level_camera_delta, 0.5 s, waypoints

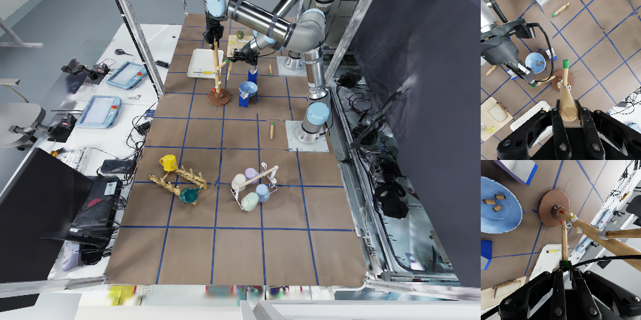R -23 760 1181, -69 66 28, -71 -57 -41, 14. L -128 633 1106, 0 100 -1, -65 -1 -76, 35. Camera 1015, 2 87 49, 100 -3 0

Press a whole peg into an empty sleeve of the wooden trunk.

R479510507504513520486 L500500500500500500465
